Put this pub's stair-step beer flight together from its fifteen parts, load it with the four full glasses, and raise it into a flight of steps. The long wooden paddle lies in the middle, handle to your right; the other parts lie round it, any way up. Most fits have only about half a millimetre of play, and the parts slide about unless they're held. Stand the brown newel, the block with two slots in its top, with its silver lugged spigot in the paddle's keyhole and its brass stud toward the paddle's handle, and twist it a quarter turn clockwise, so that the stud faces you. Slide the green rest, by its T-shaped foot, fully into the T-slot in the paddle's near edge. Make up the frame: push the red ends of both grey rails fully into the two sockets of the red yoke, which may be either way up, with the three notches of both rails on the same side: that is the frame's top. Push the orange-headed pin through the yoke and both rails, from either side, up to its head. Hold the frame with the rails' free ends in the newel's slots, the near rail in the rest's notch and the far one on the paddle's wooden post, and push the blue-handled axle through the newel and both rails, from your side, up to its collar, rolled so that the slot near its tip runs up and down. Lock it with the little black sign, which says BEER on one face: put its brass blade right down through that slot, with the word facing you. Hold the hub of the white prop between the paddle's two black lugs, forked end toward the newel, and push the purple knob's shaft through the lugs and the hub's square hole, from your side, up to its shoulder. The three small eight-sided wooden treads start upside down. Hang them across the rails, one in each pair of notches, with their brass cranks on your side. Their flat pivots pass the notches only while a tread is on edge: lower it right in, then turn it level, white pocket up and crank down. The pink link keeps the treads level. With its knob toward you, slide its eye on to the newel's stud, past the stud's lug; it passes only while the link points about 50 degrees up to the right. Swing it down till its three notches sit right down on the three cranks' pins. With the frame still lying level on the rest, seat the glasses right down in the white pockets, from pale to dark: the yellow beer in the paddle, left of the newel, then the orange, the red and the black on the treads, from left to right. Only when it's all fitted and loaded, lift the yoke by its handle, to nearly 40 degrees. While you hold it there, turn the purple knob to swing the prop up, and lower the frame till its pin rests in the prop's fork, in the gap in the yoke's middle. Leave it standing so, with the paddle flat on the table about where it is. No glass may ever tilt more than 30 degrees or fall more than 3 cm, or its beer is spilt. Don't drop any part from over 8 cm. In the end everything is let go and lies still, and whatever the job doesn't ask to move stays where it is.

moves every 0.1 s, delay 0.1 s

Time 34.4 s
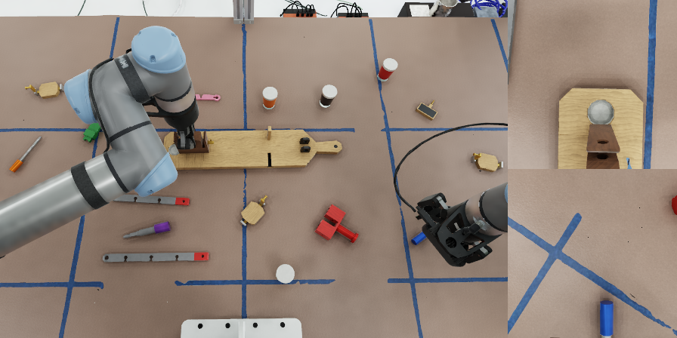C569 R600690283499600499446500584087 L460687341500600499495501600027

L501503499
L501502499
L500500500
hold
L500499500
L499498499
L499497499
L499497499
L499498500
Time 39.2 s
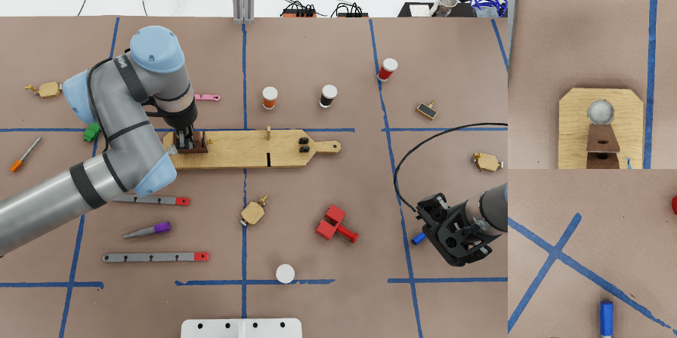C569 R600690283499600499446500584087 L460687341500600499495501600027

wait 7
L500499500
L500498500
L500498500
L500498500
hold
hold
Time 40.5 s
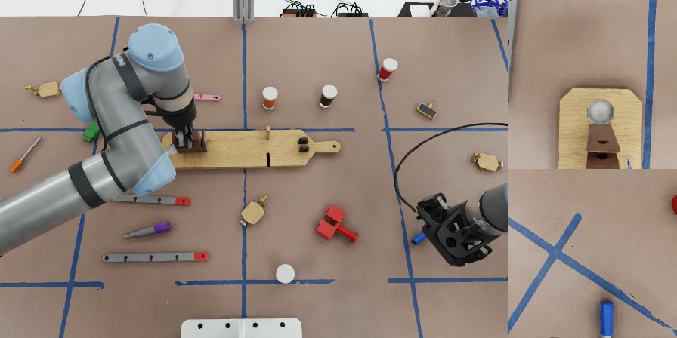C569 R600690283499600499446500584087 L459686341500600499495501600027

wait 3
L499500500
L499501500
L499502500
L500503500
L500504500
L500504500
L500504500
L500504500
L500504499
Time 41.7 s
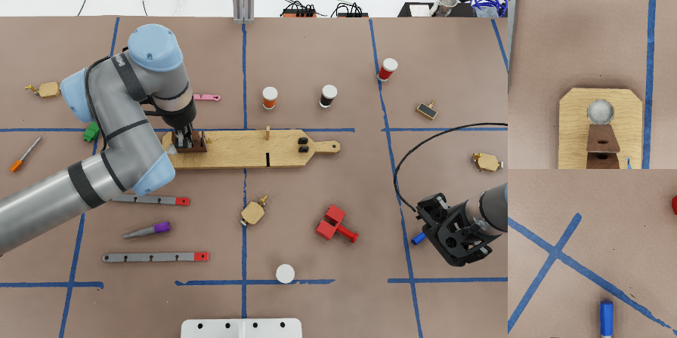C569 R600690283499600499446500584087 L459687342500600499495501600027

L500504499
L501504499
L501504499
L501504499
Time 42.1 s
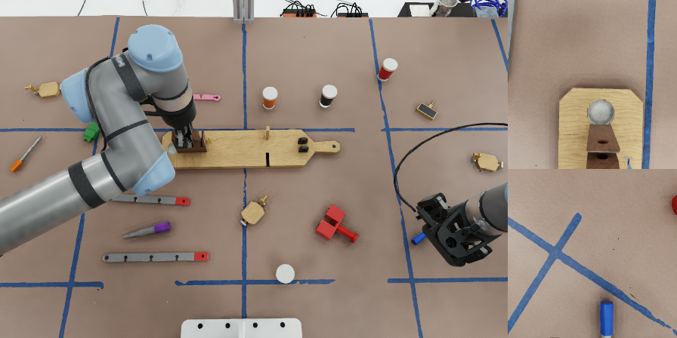C569 R600690283499600499446500584087 L459687342500600499495501600027

L501504499
L501504499
L501503499
L500500500
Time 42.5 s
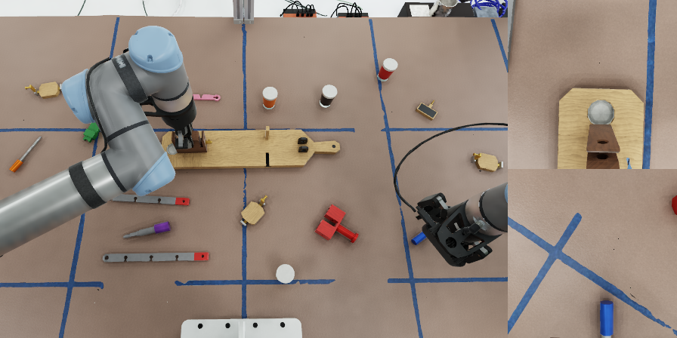C569 R600690283499600499446500584087 L459688342500600499495501600027

hold
L500499500
L499498499
L499497499
L499497499
L499498499
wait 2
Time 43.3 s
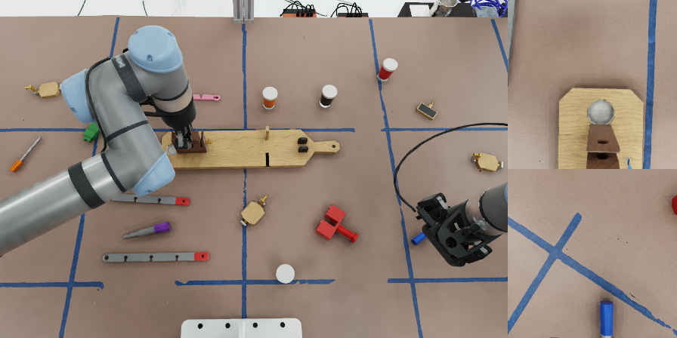C569 R600690283500600499446500584087 L459687342500600499495501600027

hold
L500498501
L500498501
L500497501
L500497501
L501498500
hold
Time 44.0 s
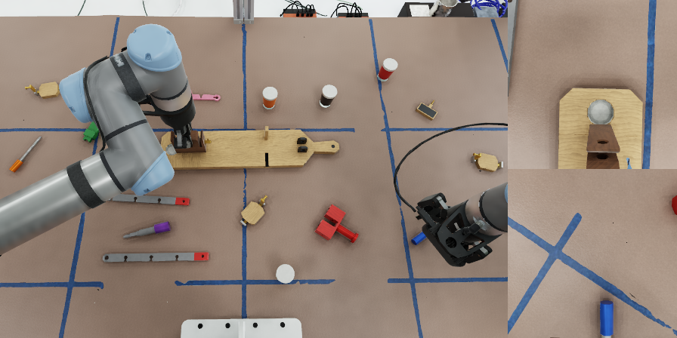C569 R600690283500600499446500584087 L459686342500600499495501600027

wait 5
L501501500
L501502500
L501503500
L500503500
L500504500
L500504499
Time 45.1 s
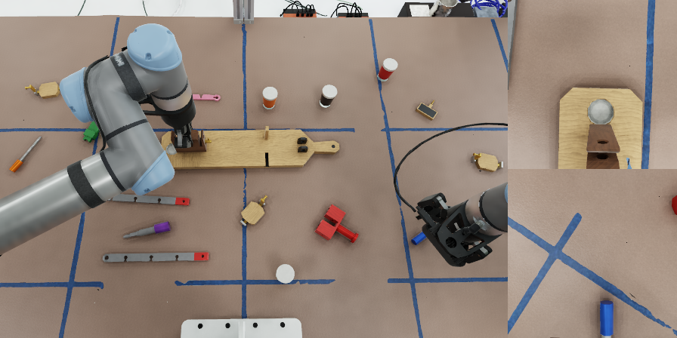C569 R600690283500600499446500584087 L459686342500600499495501600027

L500504499
L500504499
L500504499
L500504499
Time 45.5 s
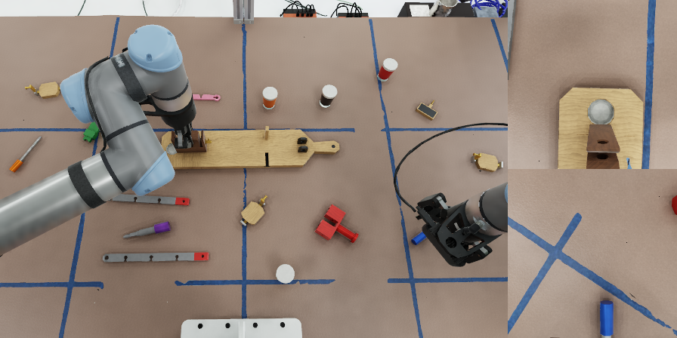C569 R600690283500600499446500584087 L459687342500600499495501600027

L500504499
L500504499
L500504499
L500503499
L499503499
L499503499
L500500500
hold
L500499500
L499498499
L499499499
hold
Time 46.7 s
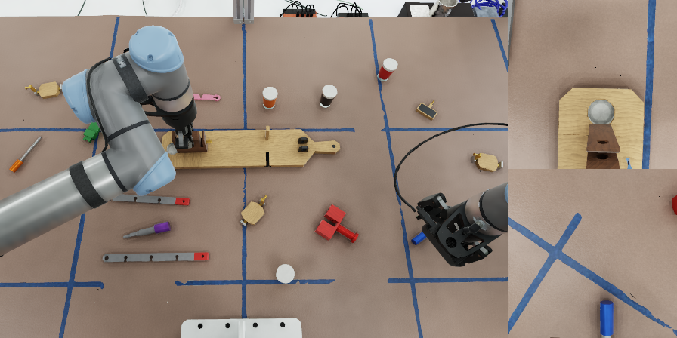C569 R600690283500600499446500584087 L459687342500600499495501600027

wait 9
L499501501
L499502501
hold
hold
hold
hold
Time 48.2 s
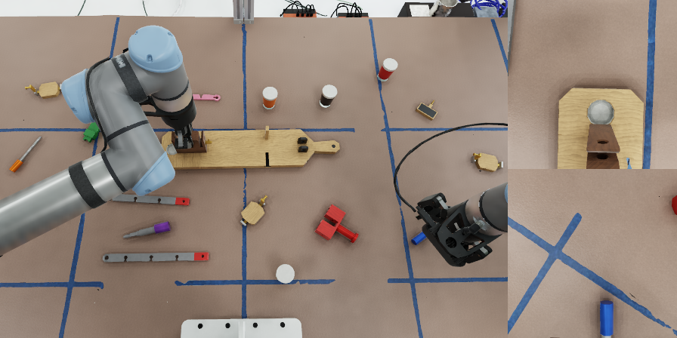C569 R600690283500600499446500584087 L459687342500600499495501600027

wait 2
R500507500500500500460
R500515500500500500460
R500527500500499500460
R499537500
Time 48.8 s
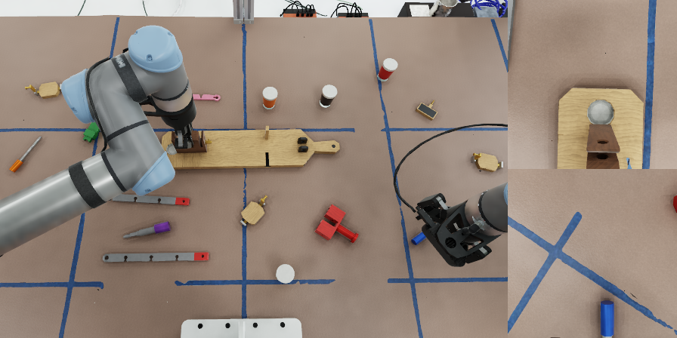C569 R600691283500600499446500584079 L459687342500600499495501600027

R499539500500499500468
R499539500500500500483
R499531500500500500493
R499523500500500500493
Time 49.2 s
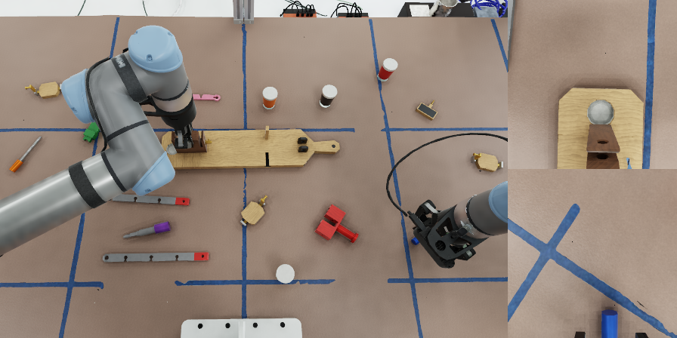C569 R600701284500600499445500584040 L459687342500600499495501600027

R499515500
R499509500
R499505500
R499503500
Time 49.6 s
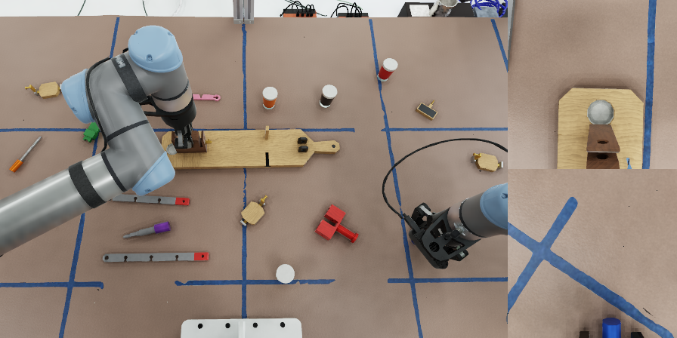C569 R600704283500600499445500584040 L459687342500600499495501600027

hold
hold
hold
hold
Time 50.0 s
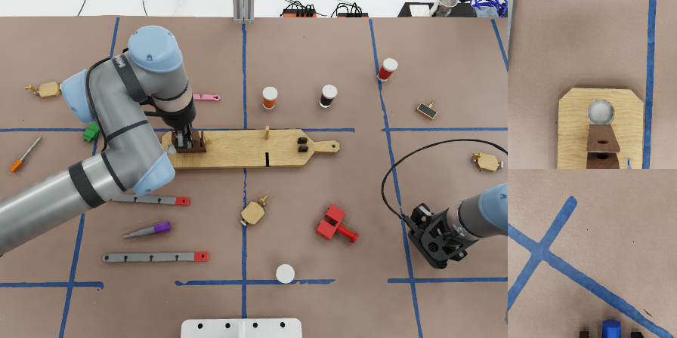C569 R600705283500600499445500584040 L459687342500600499495501600027

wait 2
R500499500500500500460
R500499500500500500460
R500499500500500500460
hold
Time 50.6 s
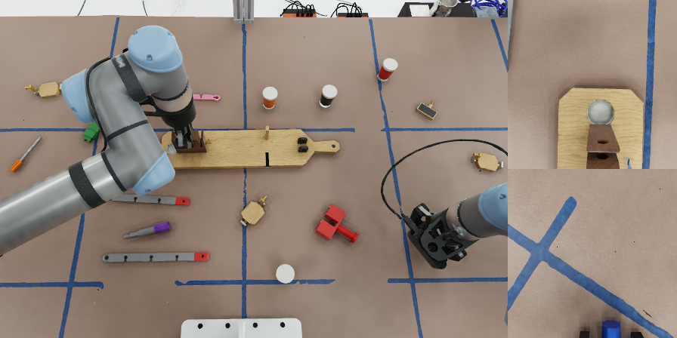C569 R599705283499600499445500583025 L459687342500600499495501600027

R502497500500500500475
R502498500500500500484
R502498500500500500484
R502498500500500500484
R502499500
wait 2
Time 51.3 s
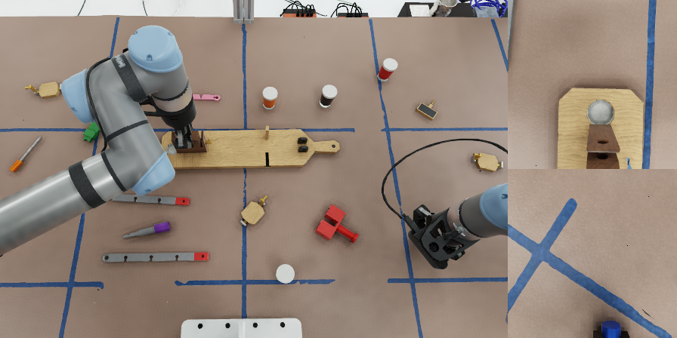C569 R600704283499600499445500583016 L459687342500600499495501600027

hold
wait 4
R499496500
R498493500
R488487501 L500500500500503500490
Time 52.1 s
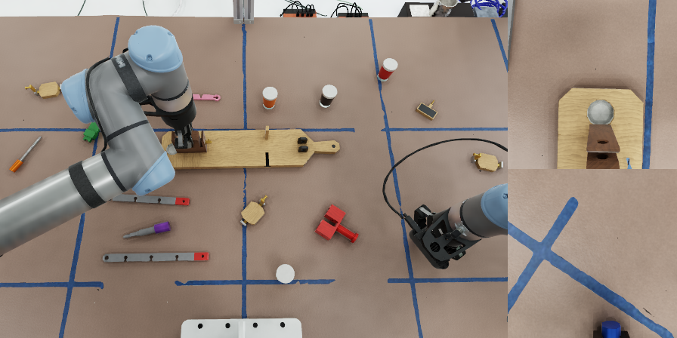C569 R600704283499600499445500583016 L459687342500600499495501600027

R480482502500498500490 L500500500500505500490
R459480504500495500490 L500500499500513500490
R441479507500492500490 L500500499500520500490
R423481509500489500490 L500500499500531500490
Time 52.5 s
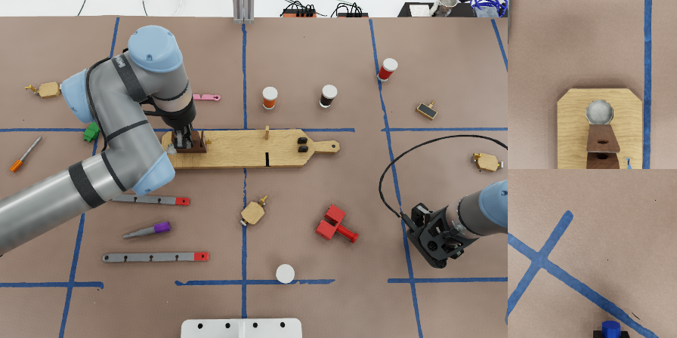C569 R595700284499600499444500583016 L459687342500600499500501600027

R410483510500487500490 L500500499500539500490
R401485510500485500490 L500500499500548500490
R396486511500484500490 L500500499500553500490
R394487511500483500490 L501500499500557500490
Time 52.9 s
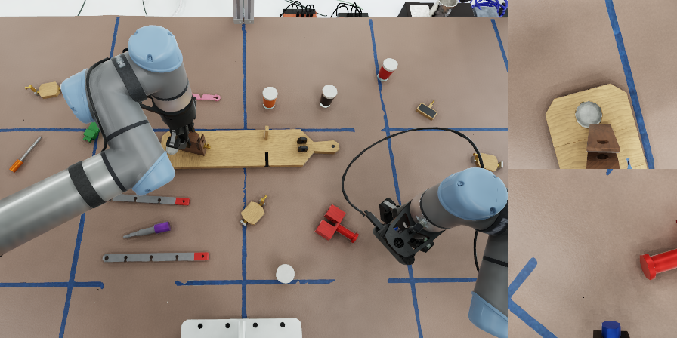C569 R572695287499600499434500575016 L458687342500600499535501594027

R394488511500483500490 L501500498500559500490
R394488511500483499490 L501500498500560500490
R393488511500484499490 L501500498500560500490
R400488510500486499490 L501500498500557500490
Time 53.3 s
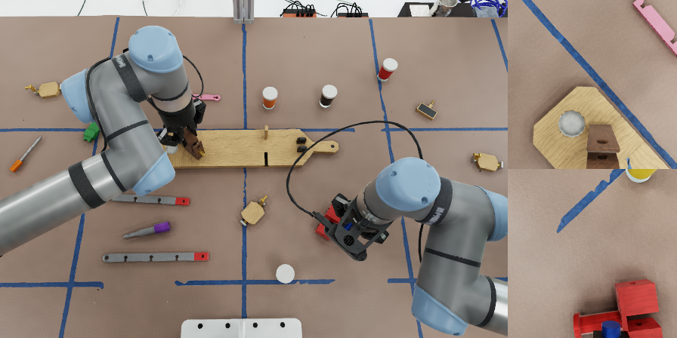C569 R550693289499600499425500567016 L458687342499600500571501571027

R407489509500487500490 L501500498500554500490
R425491507500490500490 L501501498500547500490
R441493505500493500490 L502501498500542500490
R461495503500496500490 L502501498500534500490
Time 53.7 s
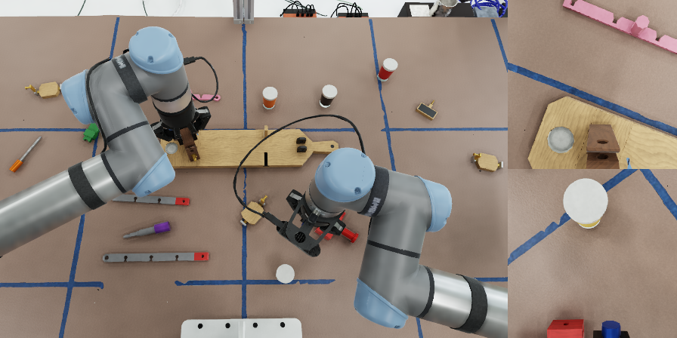C569 R528690291499600499419500558016 L458687342499600500594501533027

R476497502 L502500498500527500490
R487499501 L502500497500520500490
R493500500 L502500497500514500490
R496500500 L501500497500509500490
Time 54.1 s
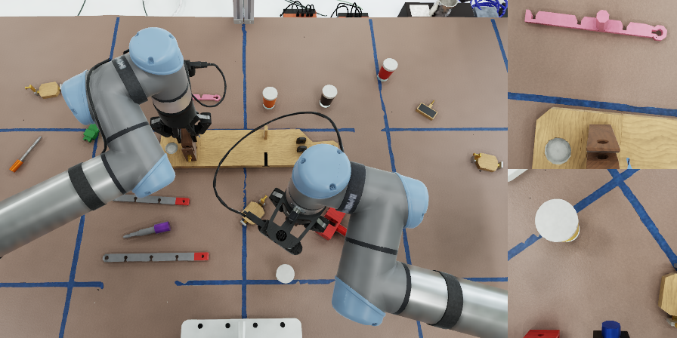C569 R521689292499600499417500556016 L458687342499600500600501509027

R498501499 L502500498500505500490
L502501498
L502501498
L502501498
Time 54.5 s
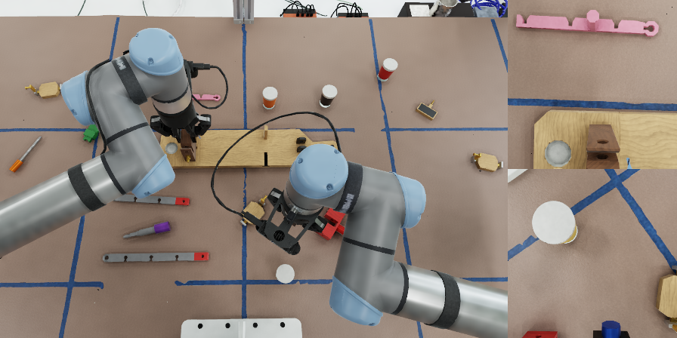C569 R520689292499600499417500556016 L458687342499600501600501504027

L502500498
L502500498
L502500498
L501500498500500500523
L501500498499500500523
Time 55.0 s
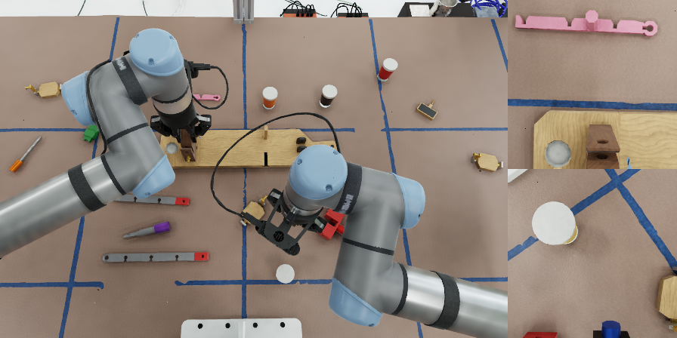C569 R520690292499600499417500556016 L458687342499600501600501503027

L501500498499500500523
L501501499499500500523
L501500499500500500520
hold
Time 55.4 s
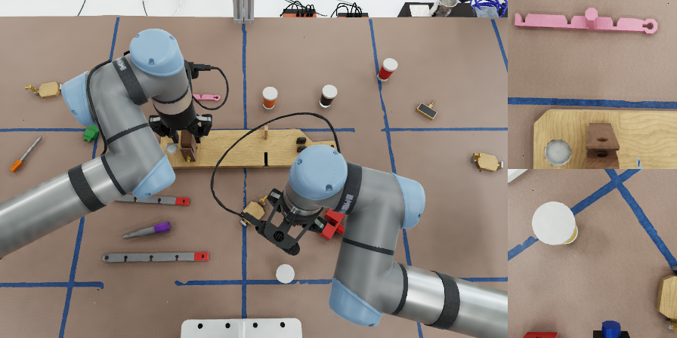C569 R520690292500600499417500556016 L458688341499600500600501503048

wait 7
L500499500
L500498500
R495500500 L500491500
R491500500 L500485500
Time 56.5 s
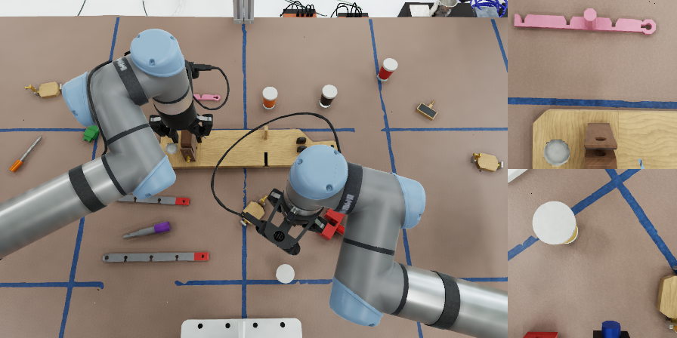C569 R520690292499600499417500556016 L458687341499600501600501503050

R476500500 L499478500
R462501500 L499473502
R442501499 L495476502501496499500
R426501499 L492481502502492499500
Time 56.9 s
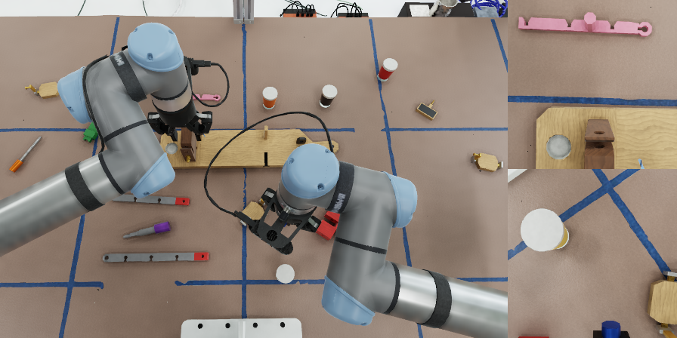C569 R515689292499600499417500556016 L458683341499600501600501503050

R414503499 L482488502505480497500
R407504499 L472494502508469496500
R408513499 L459497503512454492500
R412521498501500499490 L450498504515443490500
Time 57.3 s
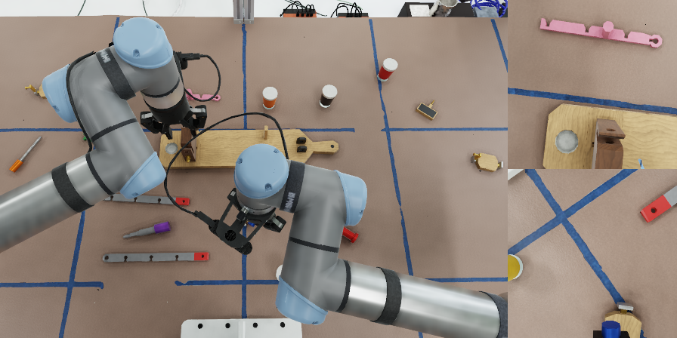C569 R496690292499600499417500556016 L455680341501600504599499517050

R425530498 L441498504516435485500
R438536498 L435498504516430482500
R457535498 L431498503515428477500
R472532498 L428498502514427474500
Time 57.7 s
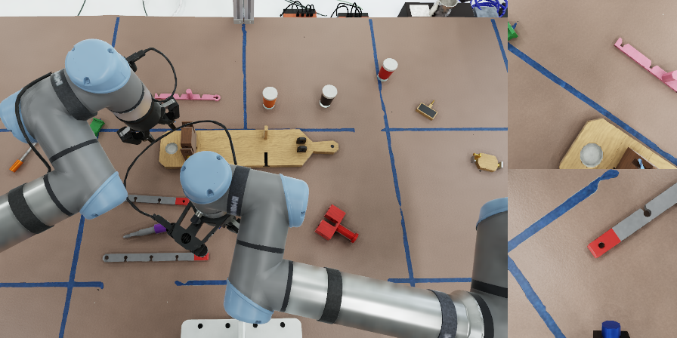C569 R478696292500600500417500556016 L442679342505598519577484562050

R483524498 L426498502512428470500
R491518499 L424498502511429467500
R495511499 L424499502509430463500
R497506499 L424499502508431461500
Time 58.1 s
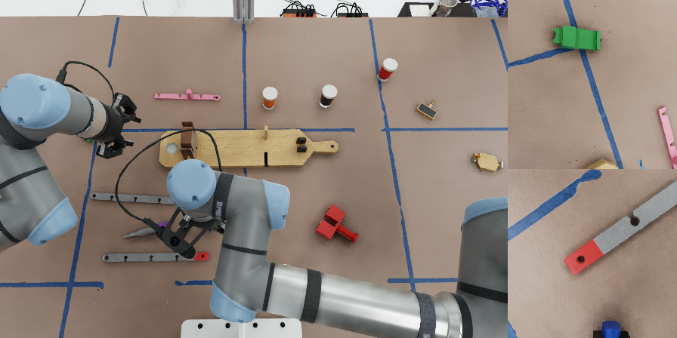C569 R473703292500600500417500556016 L425679343511593535523463590050

R498503499 L426501502507433457500
R498502498 L428504502506435455500
R498501498 L432512502504437453500
R498501498 L435521501502440451500
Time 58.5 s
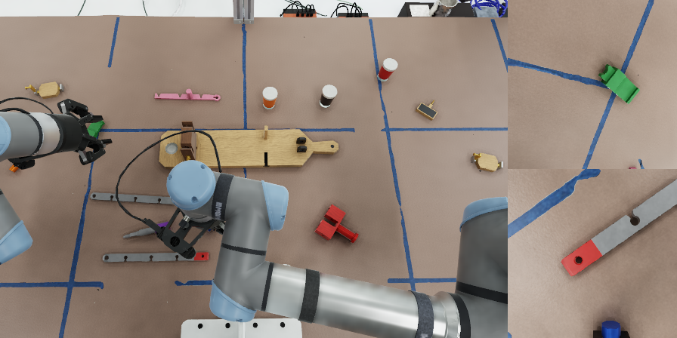C569 R473704292500600500417500556016 L408679344518585550458461582050

L442529501501447454500
L447535501501454457500
L457534500500465466500
L466532500500474474500
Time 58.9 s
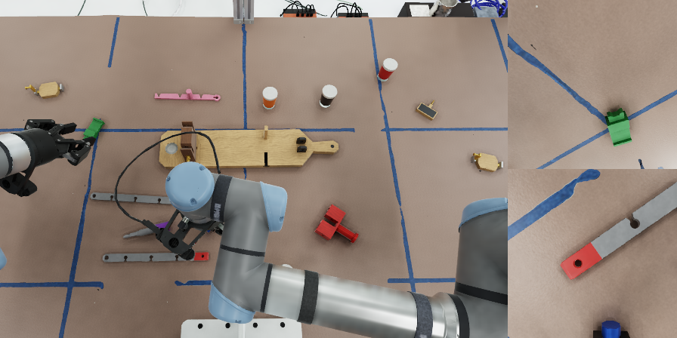C569 R472704291500600500417500556016 L394685344523575561416484552050

L477523499500483484500
L485515499500490491500
L491509499500495495500
L494505500500498498500
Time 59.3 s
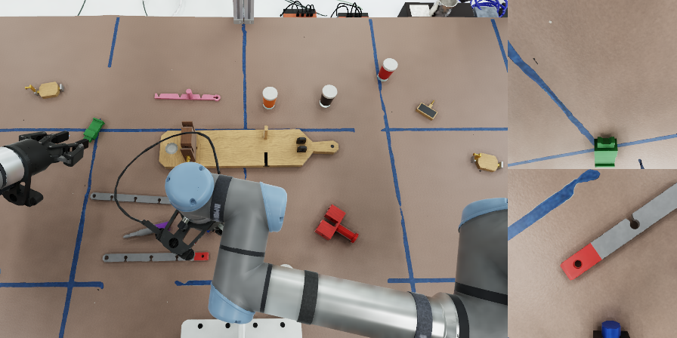C569 R472704291500600500417500556016 L388691344525571566407499536050

L496503500
L497502500
L498502500
hold
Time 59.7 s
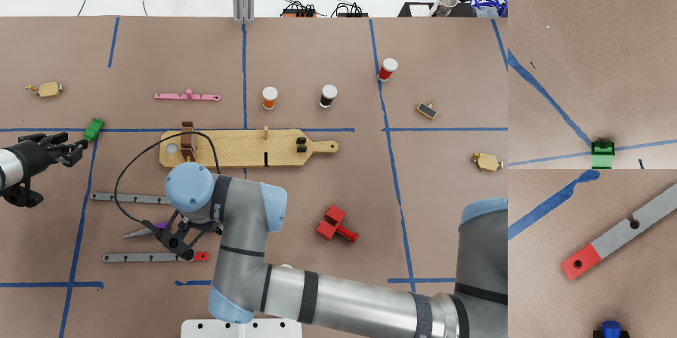C569 R472704291500600500417500556016 L387692344525571566406501535050

hold
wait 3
L502504505
L504509511
L507518519
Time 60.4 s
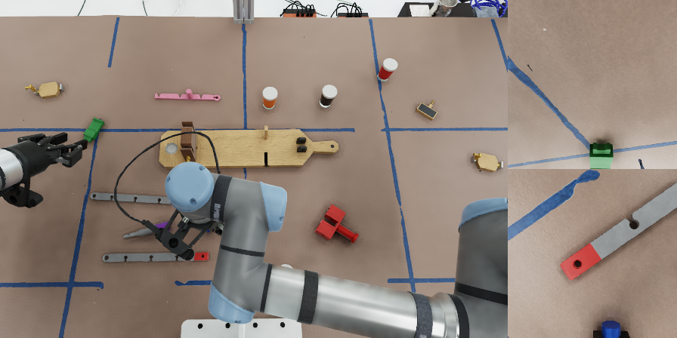C569 R472704291500600500417500556016 L387693344525571566406500535050

L510524526
L510526528
L510525527
L508520521
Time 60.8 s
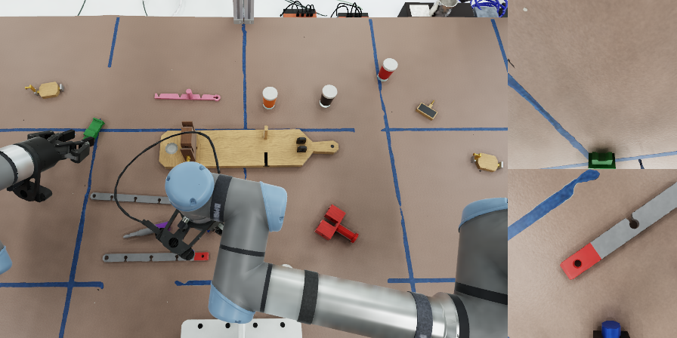C569 R472704291500600500417500556016 L388698349525571566406500535050

L507515516
L504509510
L503505507
L502502504
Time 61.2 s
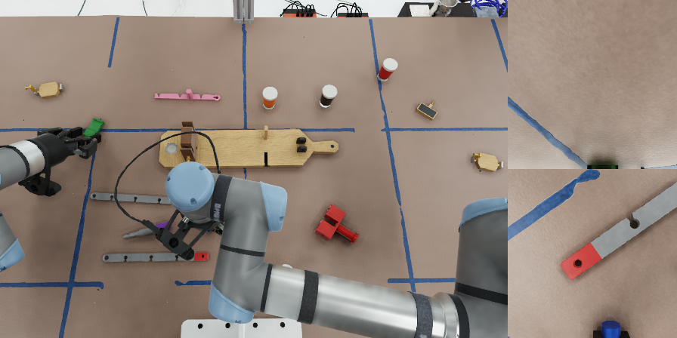C569 R472704291500600500417500556016 L390702353525571566406500535050

L501500502
hold
hold
hold
R500500500500500500523 L501499501500500500460
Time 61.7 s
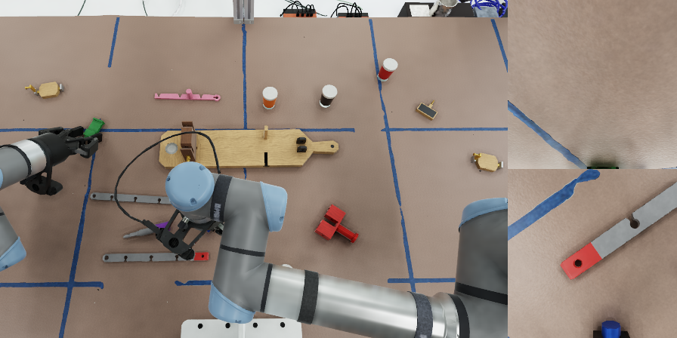C569 R472704291500600500417500556016 L390702354525571566406500535050

R500500500500500500523 L501499501500500500460
R500500500500500500523 L500500501500500500460
R500500500500500500523
R500500500500500500515 L500500500500500500462
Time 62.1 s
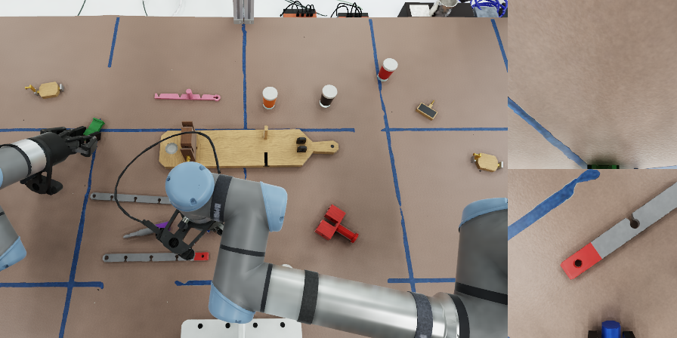C569 R472704291500600500417500556032 L390702354525571566406500535033

L500501500500500500472
L499501499500500500472
L499501499500500500472
L500501499
L500500499
L500500499
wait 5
L501496500
L501492500
R500499500 L505477499499498498490
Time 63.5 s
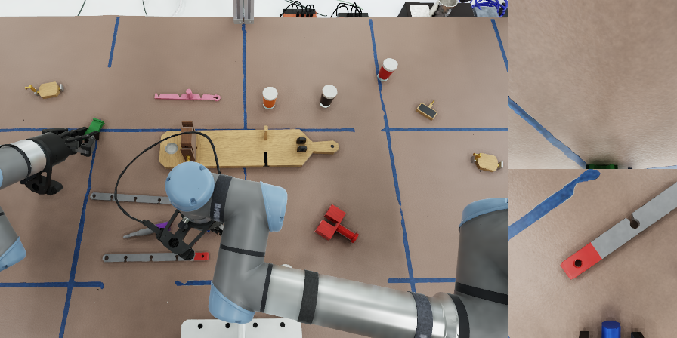C569 R472704291500600500417500556040 L390702354525571566406500535028

R500497500 L510463499497497495490
R500491500 L521445496494493489490
R500485500 L531432493490490484490
R500480500 L546426488485485477490
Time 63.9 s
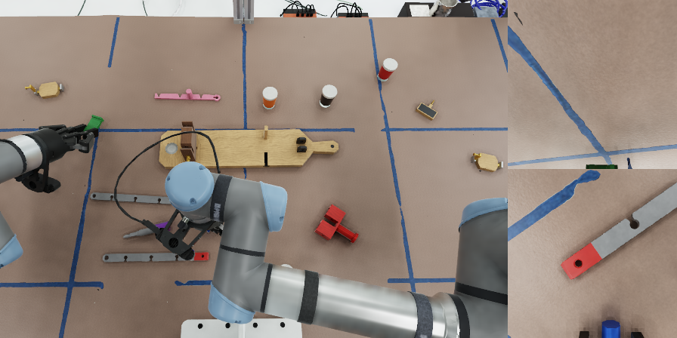C569 R472703291500600500417500556040 L394693353527572564406507532028

R500477500 L558423485480481471490
R505477505500503501500 L571431481474476466490
R509478509499506502500 L581439478470473463490
R521479521498514505500 L591452475467471462490
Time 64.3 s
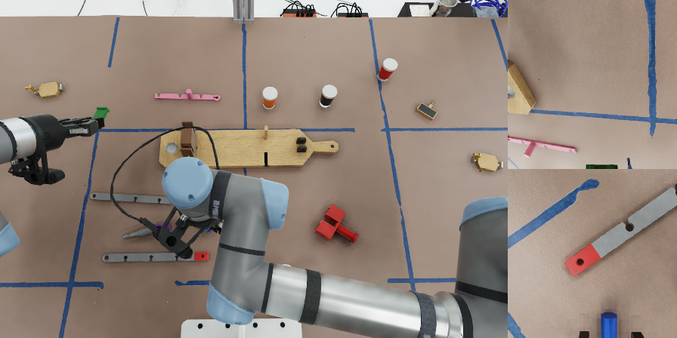C569 R472698291500600500418500557040 L406678350534574558406530516028

R531479531498521507500 L598464474465470463490
R546481545497530510500 L602476472463470465490
R557482557496536512500 L606485471462470466490
R566486566495539514500 L608491470461470469490
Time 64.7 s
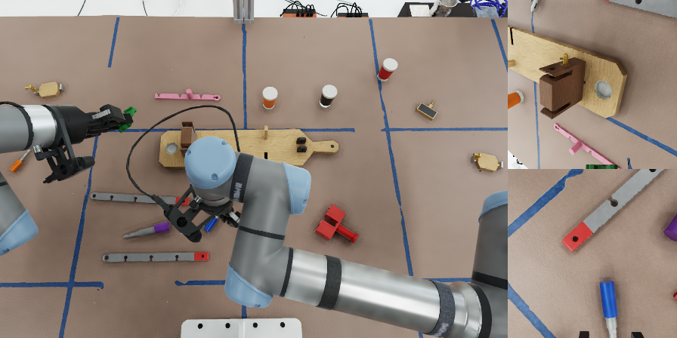C569 R479694298495600499428497569040 L429669344545577546420558482028

R572490571494541515500 L609495469460470470490
R575494574493541515500 L609499469458470473490
R577497575492541515500 L609501469456470474490
R575504573491539515500 L608508470454470477490
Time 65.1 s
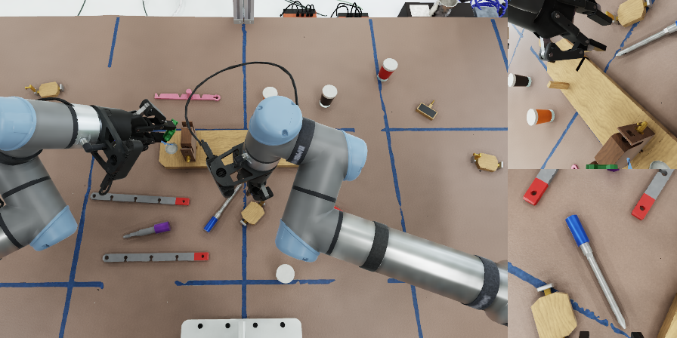C569 R495691315482598498455494589040 L455668336555577533446563444028

R572511570491537514500 L606514471453470478490
R561518559492531512500 L602526472452471481490
R551522549493525510500 L599536473452472483490
R536522534495517507500 L589549476456475486490
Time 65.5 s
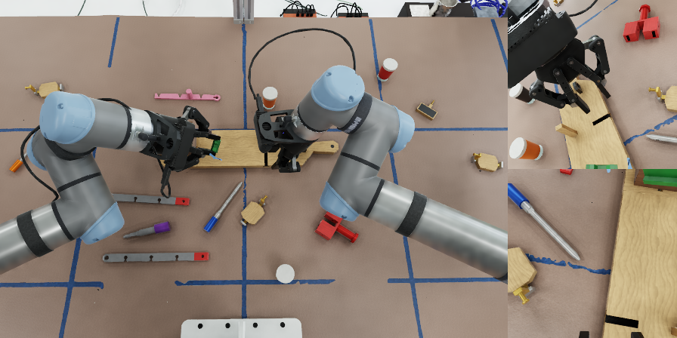C569 R512693332470596498485497599040 L480671329564575518475542413028

R524521522497511505500 L581558479459477488490
R514515512498506503500 L566558487468482492490
R507510506499503501500 L553555493475486494490
R504505503 L536542499484491496490
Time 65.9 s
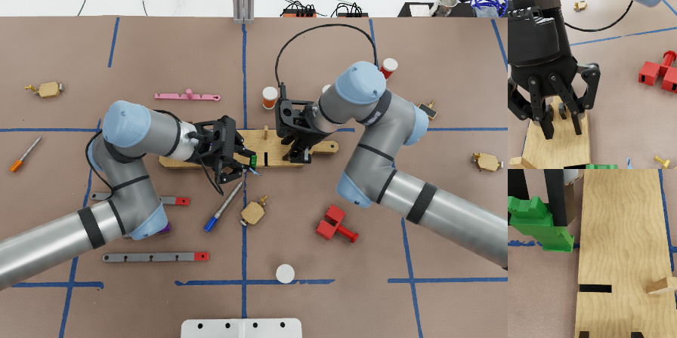C569 R519698338466594499496500600040 L500684324569572506496512401028

R502503501 L524529504490495498490
L514517505494497498490
L508509504497499499490
L505504503
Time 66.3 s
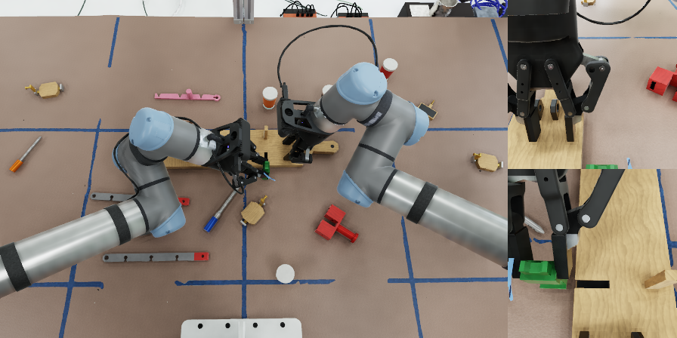C569 R519699339466594499497500600040 L506693325571571502502501400028

L503501502
L502499502
L501499502
L501498502
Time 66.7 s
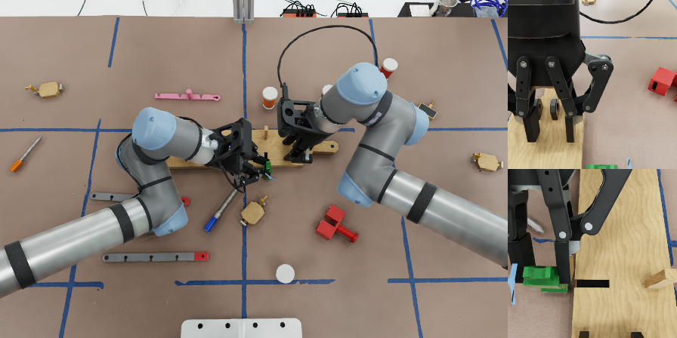C569 R520699339466594499497500600040 L507694325571571501502500400028

L500499502
L500499502
hold
hold
hold
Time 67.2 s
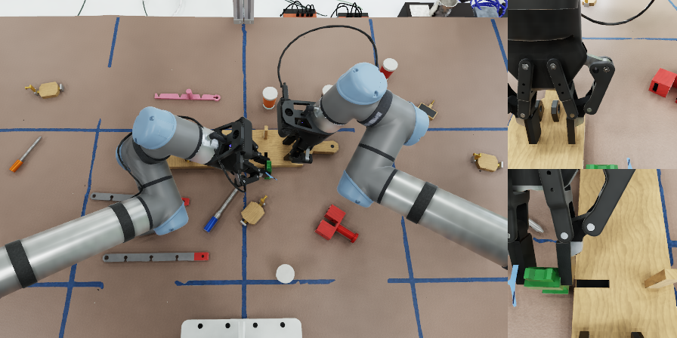C569 R520699339466594499497500600040 L507694325571570501502500400028

hold
R500499500500500500460
R500500501500500500460
R500500500500500500460
